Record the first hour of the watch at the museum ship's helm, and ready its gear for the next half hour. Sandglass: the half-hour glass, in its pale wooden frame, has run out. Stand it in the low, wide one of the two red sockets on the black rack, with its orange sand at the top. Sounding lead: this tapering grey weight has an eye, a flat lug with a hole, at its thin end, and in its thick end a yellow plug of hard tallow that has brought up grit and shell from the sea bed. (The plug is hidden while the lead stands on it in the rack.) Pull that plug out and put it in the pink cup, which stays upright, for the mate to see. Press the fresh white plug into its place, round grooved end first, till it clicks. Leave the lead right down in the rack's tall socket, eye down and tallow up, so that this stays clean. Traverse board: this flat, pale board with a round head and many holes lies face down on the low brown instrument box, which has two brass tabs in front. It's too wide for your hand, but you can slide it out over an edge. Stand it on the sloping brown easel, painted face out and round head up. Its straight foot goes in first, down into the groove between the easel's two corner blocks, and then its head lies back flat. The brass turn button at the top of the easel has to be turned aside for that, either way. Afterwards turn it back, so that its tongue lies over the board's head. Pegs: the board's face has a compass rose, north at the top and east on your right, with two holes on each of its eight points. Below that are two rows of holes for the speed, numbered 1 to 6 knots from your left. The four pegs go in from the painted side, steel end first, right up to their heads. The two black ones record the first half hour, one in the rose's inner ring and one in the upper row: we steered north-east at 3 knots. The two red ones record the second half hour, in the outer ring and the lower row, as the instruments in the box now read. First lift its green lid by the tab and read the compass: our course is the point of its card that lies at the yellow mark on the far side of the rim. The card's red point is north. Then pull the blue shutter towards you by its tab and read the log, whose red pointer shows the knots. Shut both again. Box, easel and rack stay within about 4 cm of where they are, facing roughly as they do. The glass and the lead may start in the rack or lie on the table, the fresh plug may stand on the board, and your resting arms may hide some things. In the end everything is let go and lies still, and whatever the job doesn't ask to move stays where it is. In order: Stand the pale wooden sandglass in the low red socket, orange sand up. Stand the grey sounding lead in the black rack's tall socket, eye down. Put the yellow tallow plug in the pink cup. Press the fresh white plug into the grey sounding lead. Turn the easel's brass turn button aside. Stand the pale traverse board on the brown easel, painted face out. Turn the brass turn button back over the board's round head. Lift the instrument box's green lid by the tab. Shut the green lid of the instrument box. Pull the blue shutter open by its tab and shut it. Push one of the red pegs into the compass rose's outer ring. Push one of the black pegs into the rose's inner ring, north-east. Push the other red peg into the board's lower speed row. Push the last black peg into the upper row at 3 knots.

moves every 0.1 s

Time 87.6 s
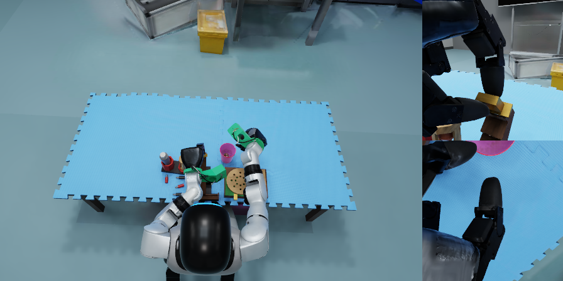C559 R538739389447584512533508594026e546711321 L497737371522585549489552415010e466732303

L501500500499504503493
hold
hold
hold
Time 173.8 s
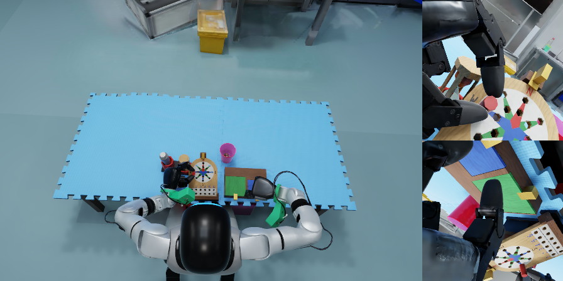C559 R555756335504595529400502506033e581702290 L488749358579547541501564423015e438718304

L500501500500500500510
L500500500500501500507
L500500500500500500506
L500500500500500500506
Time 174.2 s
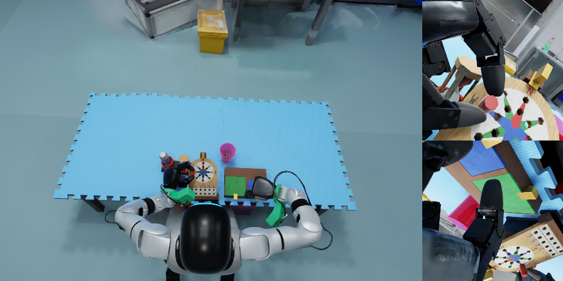C559 R555756335504595529400502506033e581702290 L488749358579547540501564423019e437718304

L500500500500500500505
L500500500500500500505
L500500500500500500505
L500500500500500500505
L500500500500500500505
R492492500502501504500 L500493494500500500505
R484483500504503508500 L500485487
R477474502506504512500 L494484482497499502500
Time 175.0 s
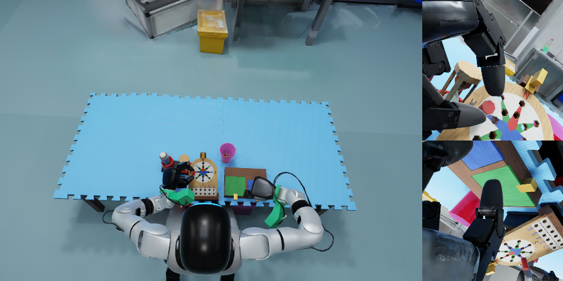C559 R553754334500595531400497508033e581701288 L487746355578547541501565424019e435716303

R473470503507504513500 L488487481494498503500
R481479503505503509500 L479500483488496506496
R489488503503502505500 L473511485484495508500
R496495503 L476522487480495510500
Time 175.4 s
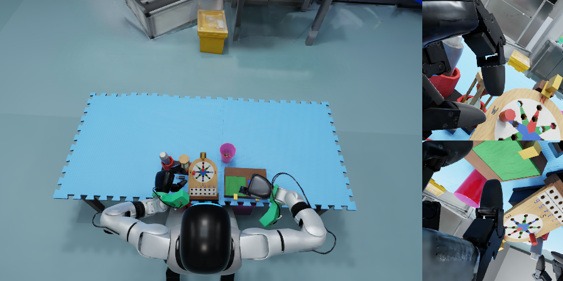C559 R547748335493593536401488511033e582699286 L479745350572558538499555416019e429709299

R499498501 L480527488479495511500
L485529489479495511500
L484529491479495512500
L483528491479495512500
